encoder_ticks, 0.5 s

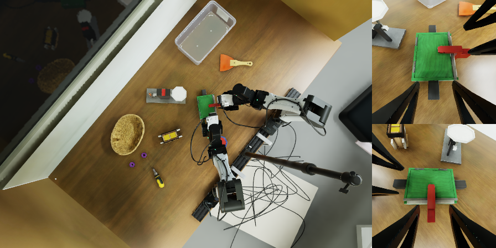R joints 15 76 28 0 -19 -25, 295 -105 88, 52 49 -70, 73 -68 6, 50. L joints -42 90 33 13 0 1, 280 -1 68, 52 -48 -70, -67 -74 0, 56. Camera 314 157 1424, 4 -5 -100, -77 -64 0
2220,2909,2366,2052,1828,1763,50,1568,3073,2419,2191,2050,2058,56

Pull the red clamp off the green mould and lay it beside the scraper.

2217,2936,2346,2101,1817,1754,50,1568,3073,2419,2191,2050,2058,56
